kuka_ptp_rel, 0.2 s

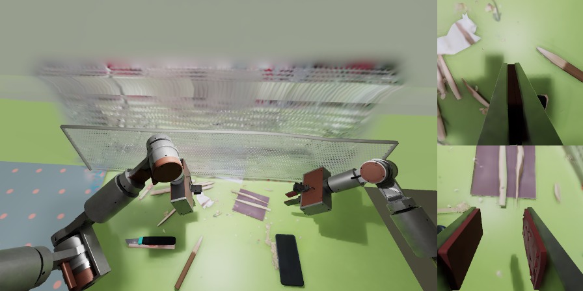R joints 126 -59 -114 -85 68 85 -48, 477 -261 113, 20 55 -81, 94 -34 0, 30. L joints -117 -97 145 -102 -25 112 14, 432 100 157, 2 -17 -99, -99 -17 1, 0. Torso joints 84. Base. Camera 61 -1 814, 71 1 -71, 1 -100 -1

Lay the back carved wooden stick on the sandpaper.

R: PTP_REL {A1 -1.13, A2 3.21, A3 3.36, A4 -2.71, A5 1.98, A6 2.78, A7 -0.19}
R: GRIP(30.2)
SET_base({forward 0.0, left 0.0, turn_left -0.27})
